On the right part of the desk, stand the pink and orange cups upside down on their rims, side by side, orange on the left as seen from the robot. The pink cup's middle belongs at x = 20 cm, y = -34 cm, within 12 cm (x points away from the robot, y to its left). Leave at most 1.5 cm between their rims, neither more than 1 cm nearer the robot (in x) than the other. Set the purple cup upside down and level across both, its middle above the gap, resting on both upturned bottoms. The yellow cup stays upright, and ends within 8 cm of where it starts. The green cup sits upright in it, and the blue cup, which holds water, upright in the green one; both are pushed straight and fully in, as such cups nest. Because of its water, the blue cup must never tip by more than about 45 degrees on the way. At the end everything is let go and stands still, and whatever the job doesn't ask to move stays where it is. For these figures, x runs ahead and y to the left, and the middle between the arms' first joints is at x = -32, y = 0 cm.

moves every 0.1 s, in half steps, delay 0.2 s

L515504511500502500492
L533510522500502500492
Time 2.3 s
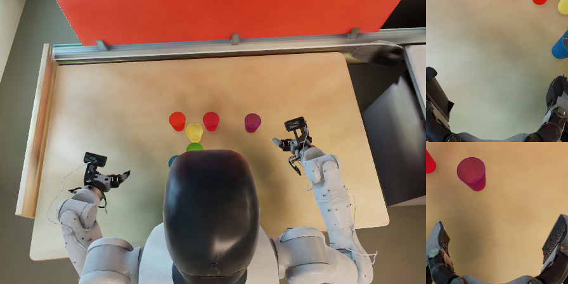C569 R570786366473559576595502532121e602760242 L402781330517560578598500479120e416766211

L550514535498504500484
L560514539498506500488
L564514541498508500493
L564516541498508498500
L562516543498506498500
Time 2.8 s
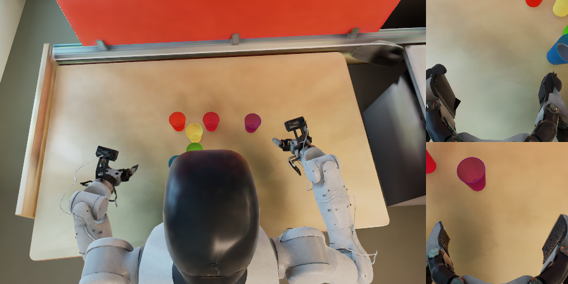C569 R570786366473559576595502532121e602760242 L412785338519562576597501475103e417769216

L562516541498506500500
L564514541498506500500
L564516541498506500500
L564516541498508500500
L564516541498508500500
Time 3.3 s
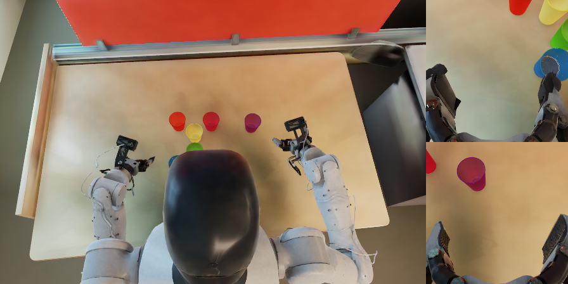C569 R570786366473559576595502532121e602760242 L427790348522564574596501471103e419772227

L562514541498506500500
L564514541498506500500
L564516541498506500500
L562516541498508500500
L562514541498508500500
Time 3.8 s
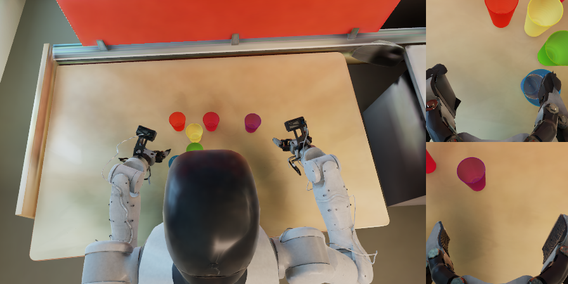C569 R570786366473559576595502532121e602760242 L442794358525566571594501466103e423774238

L562514543498506500500
L564514543498506500500
L562514541498506500500
L562514541498506500500
L562516541498506500500
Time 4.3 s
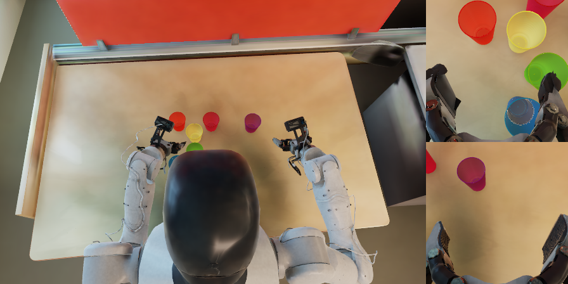C569 R570786366473559576595502532121e602760242 L457799368528567568592501461103e429774250

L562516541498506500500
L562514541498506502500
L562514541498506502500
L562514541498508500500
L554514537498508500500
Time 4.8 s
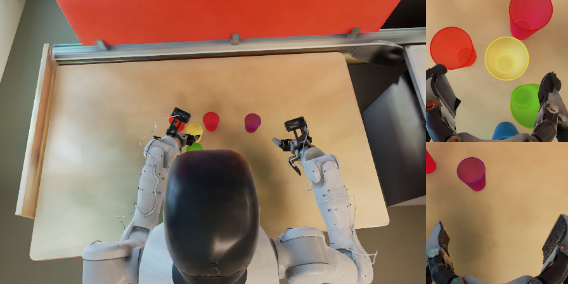C569 R570786366473559576595502532121e602760242 L472803379531569565590501457103e434772261

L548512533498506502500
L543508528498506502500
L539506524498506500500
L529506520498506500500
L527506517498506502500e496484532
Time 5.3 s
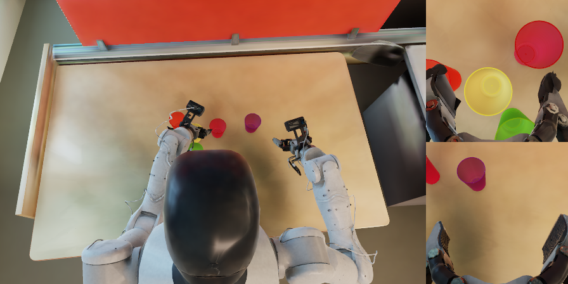C569 R570786366473559576595502532121e602760242 L483806386534571562588500452103e439768272

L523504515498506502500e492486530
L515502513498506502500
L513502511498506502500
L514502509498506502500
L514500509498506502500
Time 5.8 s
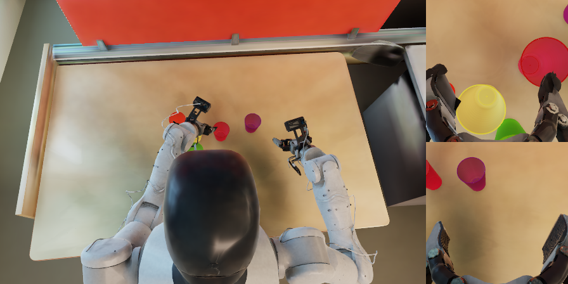C569 R570786366473559576595502532121e602760242 L488808390536573559585500448103e439765278

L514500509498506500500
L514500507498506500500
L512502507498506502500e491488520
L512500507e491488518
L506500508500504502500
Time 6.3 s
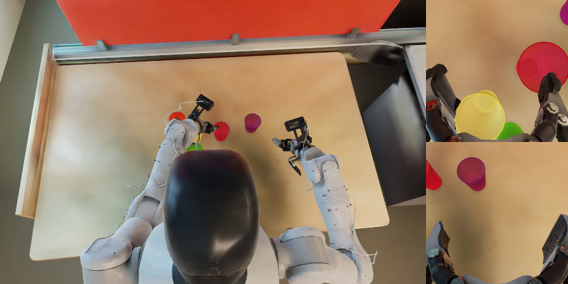C569 R570786366473559576595502532121e602760242 L491809391539574555582499443103e440762282

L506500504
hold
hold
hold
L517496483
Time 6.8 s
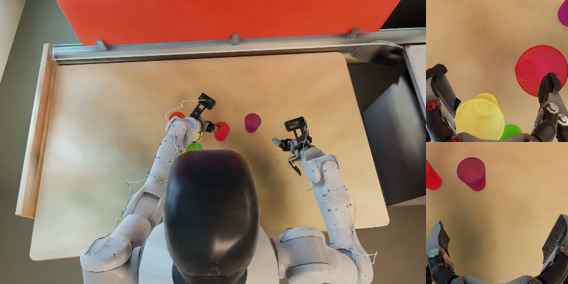C569 R570786366473559576595502532121e602760242 L491809392539575554581500442103e439761283

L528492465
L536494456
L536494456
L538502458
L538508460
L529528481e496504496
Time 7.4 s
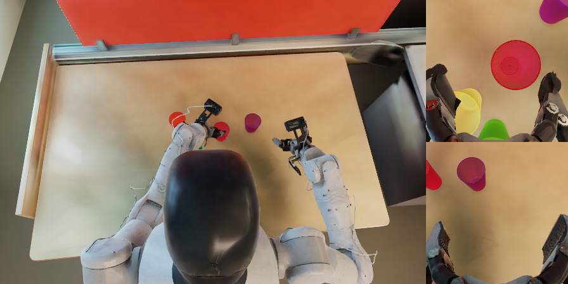C569 R570786366473559576595502532121e602760242 L499807383539574554581500442103e441764279

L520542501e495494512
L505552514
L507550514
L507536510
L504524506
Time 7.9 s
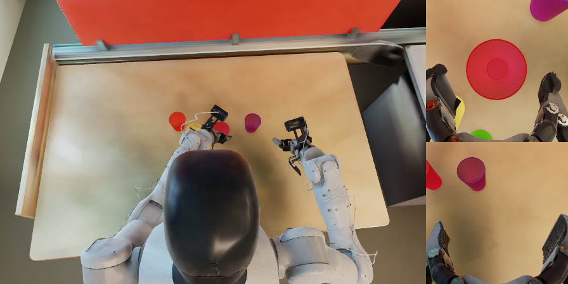C569 R570786366473559576595502532121e602760242 L505817383540574554581499442103e442764279

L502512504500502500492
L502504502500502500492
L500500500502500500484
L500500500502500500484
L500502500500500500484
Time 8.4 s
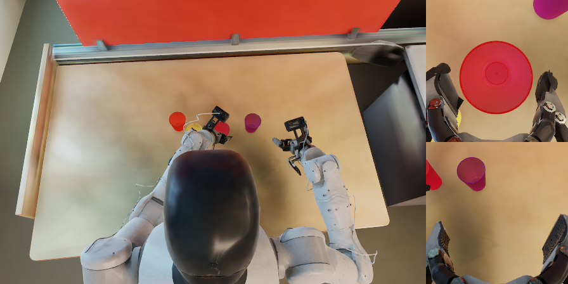C569 R570786366473559576595502532121e602760242 L505820384540574554581499441094e443763281

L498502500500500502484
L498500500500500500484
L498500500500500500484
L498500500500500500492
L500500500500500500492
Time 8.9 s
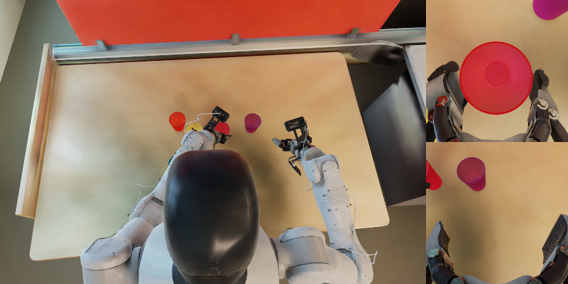C569 R570786366473559576595502532121e602761242 L505820384540574554581500441080e443763280

R480500501502500508492 L500480498500500500492
R460502504501502516492 L500460496
R438504505503502528484 L500444496491492487490e486502501
R426500506504502536484 L500442492481486475490e486502501
R426504504502504538484 L496444496481486473490
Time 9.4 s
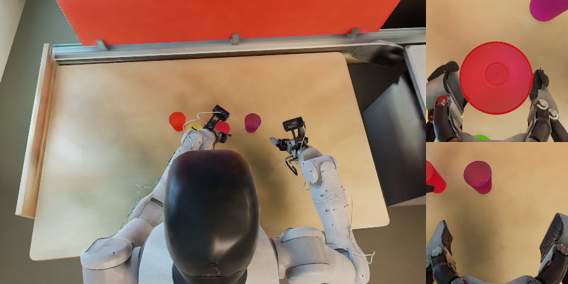C569 R563786367467555577594512531110e598763242 L506814382542575552582494443080e443763280

R428504504502504538486 L498448494481484471490
R426504506504502538490 L499458490479484471490
R426506506504502538495 L501462490479486471490
R434506505502504538500 L500468492479484471490
R440504503502504538500 L500470492477484471490e494502498
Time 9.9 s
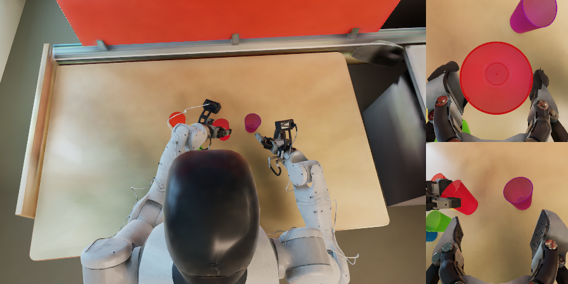C569 R547787368454540580587539530089e588770240 L505803380553572545583467456080e442764279

R450502503504502538500 L501474490478484469490e490502499
R456504504504502538500 L494476494479486473490
R466506502502504538500 L496480494479486473490
R470504502502504538500 L500482494479484471490
R476504503502504538500 L500484494477484471490
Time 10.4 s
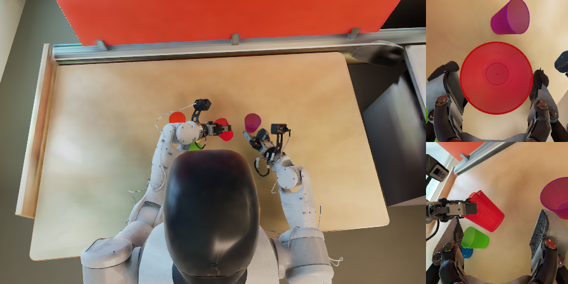C569 R532787369446517582567568530089e575776239 L505796377566564539574436479080e442765278

R478506501502504538500 L500486494477486471490e492504496
R482504501502504538500 L500486496477486471490e486504495
R484504501502504538500 L494496496477484473490
R488504503502504538500 L498494496477484471490
R488504501502502538500 L500492496477486471490
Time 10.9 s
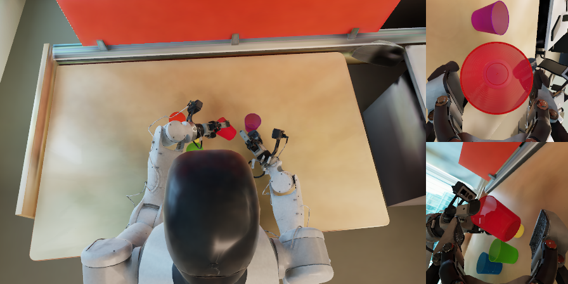C569 R527786369446495584540586531089e565778238 L505792376577552537555417503080e442766276

R488504501502502536500 L500490494477486471490e499506488
R488504503502504536500 L500490494477484471490e495508486
R486502503502504530500 L496496494477486475490
R486504503501502522500 L498492496477486473490
R492502502499500512500 L500488496477484471490
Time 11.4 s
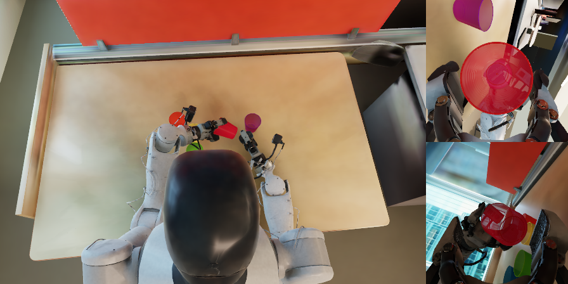C569 R524787370453476585512594533089e558779240 L505789374584538538530408527080e444767272

R496502500 L500490496477484471490
L500494498487492483490e497506490
L500500500496498494490e486504497
L500504498
hold
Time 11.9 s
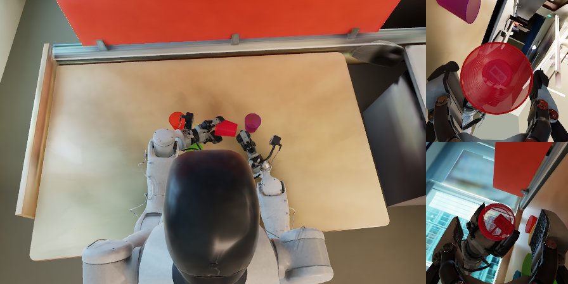C569 R524787370455474585508594533088e556779241 L505788374587528541509410542080e447768269

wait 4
R484500505
R466500508
R457498510
R461498510 Le480504501
R472498509 Le476504501
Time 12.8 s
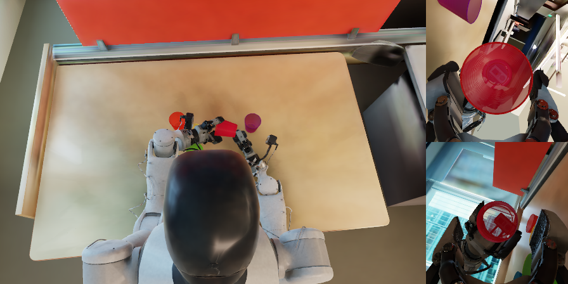C569 R518787371454474585507594533088e554780242 L505787374587528541509410542080e445768269

R480500505 L498506500
R492500504500502500492
R498500502500500500492
R502498502500500500484
R502500500500500498484
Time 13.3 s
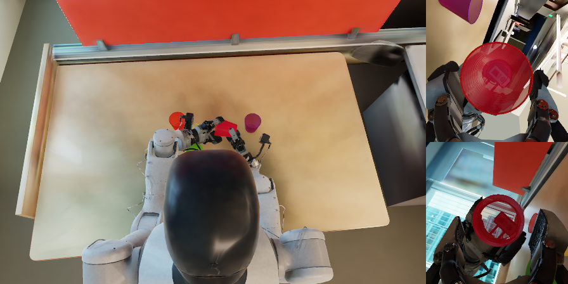C569 R513787372454474585507594533082e551780243 L505787374587528541509410542080e443769269

R502500500502500498484
R502498500502500500484
R502500502500500500484
R502500500500500500484
R502500500500500500492
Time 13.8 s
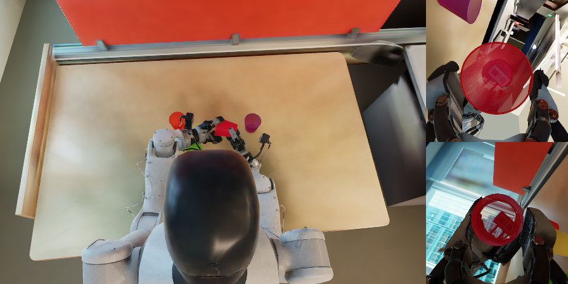C569 R513787372454474585507594533060e551780243 L505787374587528541509410542080e443769269

R502500500500500500492
R502500500500500500492 L498500500500500502519
L498500500500500502519
R514500499 L484500503500500500514
R528502495 L474500507e472502507
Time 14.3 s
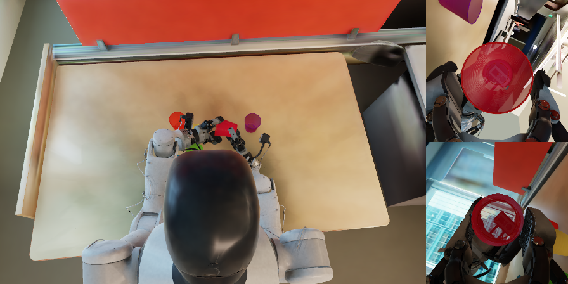C569 R513787372454474585507594533060e552780243 L505788374587529541510410542094e441769270

R549512491 L449504517e459500514
R563520487 L437508521
R569532488497502490490 L431510526502500508505
R569536490493502482490 L430512528501500516505
R567534489491504474490 L432512531501500528500
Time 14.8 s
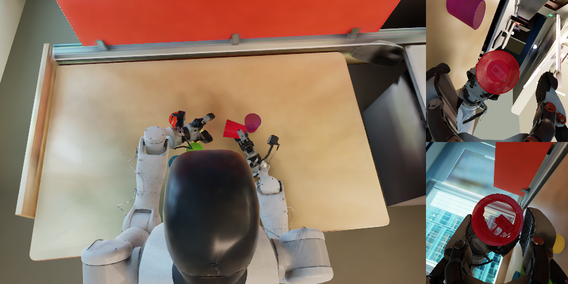C569 R525790370454475585509594533060e558779241 L493789377586530541512410541099e434768273

R567532489490504465490 L432512531502502538500
R565532489488504463490 L436512529502504540500
R565532489488504463490 L436512531502502538500
R563532489488502463490 L438516531502502538500
R565534489488502463490 L438520529502504540500
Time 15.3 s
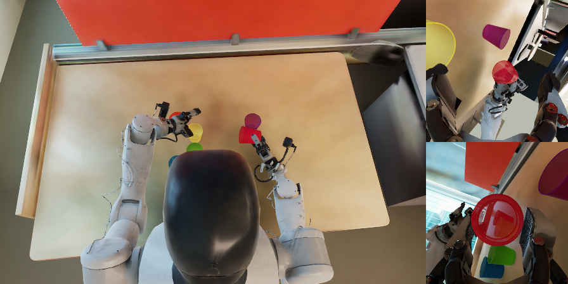C569 R542799368453498588538590522060e568777237 L476793385573555540540417540101e424763281

R563534491490504463490 L447520525502504540500
R559534491488504463490 L453520524500502540500
R550528493488502463490 L465520518500502538500
R542522494488502463490 L471518515502502538500
R534518494488502463490 L477518511502504540500
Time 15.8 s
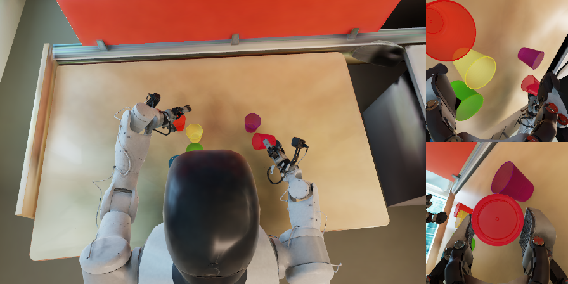C569 R557808366459523588566574511060e577774234 L462799391550577539567437538101e418756289

R528514493490502463490 L484516509502504540500
R520512495490502463490 L490514505500504540500
R512514495488502465490 L494514504500502538500
R508510496488500465490 L498510502502504538500e527488515
R508508496488500463490 L498510502502504538500
